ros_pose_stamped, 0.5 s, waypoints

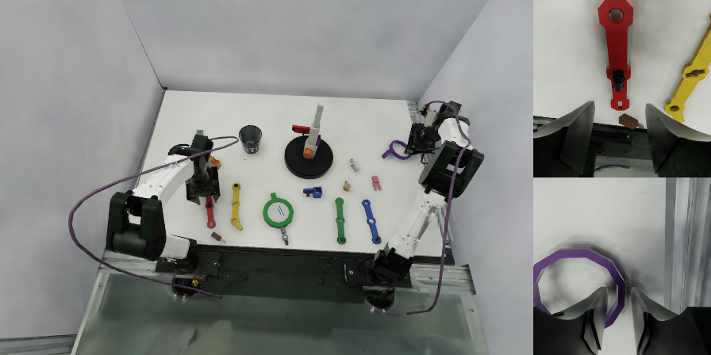R 482 -499 20, 40 4 -92, -10 -99 -9, 26. L 202 268 71, 10 2 -99, 22 -98 0, 52. Camera -159 42 930, 47 3 -88, 6 -100 0
right_pose: {position: {x: 0.4823, y: -0.4987, z: 0.0198}, orientation: {x: -0.978, y: 0.056, z: -0.200, w: 0.034}}
right_gripper: {position: 0.0259}
left_pose: {position: {x: 0.2022, y: 0.2675, z: 0.0707}, orientation: {x: -0.993, y: -0.108, z: -0.050, w: 0.005}}
left_gripper: {position: 0.0525}

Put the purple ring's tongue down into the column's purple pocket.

right_pose: {position: {x: 0.4815, y: -0.4993, z: 0.0196}, orientation: {x: -0.978, y: 0.057, z: -0.196, w: 0.030}}
right_gripper: {position: 0.0142}
left_pose: {position: {x: 0.2023, y: 0.2675, z: 0.0708}, orientation: {x: -0.993, y: -0.108, z: -0.051, w: 0.004}}
left_gripper: {position: 0.0528}
